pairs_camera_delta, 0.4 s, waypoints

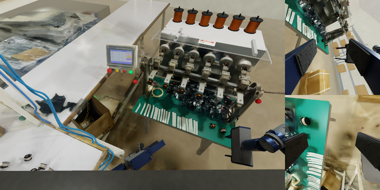R 455 273 718, 15 37 92, -20 92 -34, 86. L 81 237 659, 83 -38 42, 29 -36 -89, 56. Base. Camera 849, -2 -65 -76

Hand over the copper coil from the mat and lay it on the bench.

R: position x=+0 y=+0 z=+0 | L: rotation rx=+0.1 ry=-0.1 rz=+0.1 grip=-1 | base forward=+19 left=-7 turn_left=+1.3
